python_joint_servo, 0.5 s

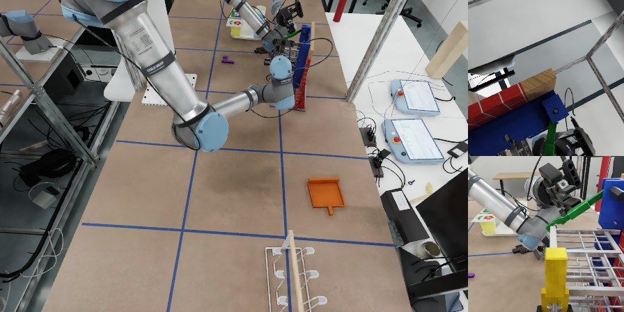R joints 48 -51 72 -2 131 16, 562 -68 253, 10 86 -50, 99 -12 0, 24. L joints -50 -146 -25 -247 -108 -102, 627 131 311, 18 -97 15, -44 6 89, 25. Camera 403 -1124 972, -2 58 -82, 100 6 1
right.servo_j([0.845, -0.898, 1.253, -0.032, 2.278, 0.281])
right.gripper.move(0.024)
left.servo_j([-0.867, -2.552, -0.434, -4.308, -1.886, -1.785])
left.gripper.move(0.025)

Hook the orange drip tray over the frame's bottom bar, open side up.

right.servo_j([0.877, -0.941, 1.303, -0.033, 2.307, 0.296])
right.gripper.move(0.037)
left.servo_j([-0.929, -2.200, -1.027, -3.776, -2.001, -1.276])
left.gripper.move(0.030)
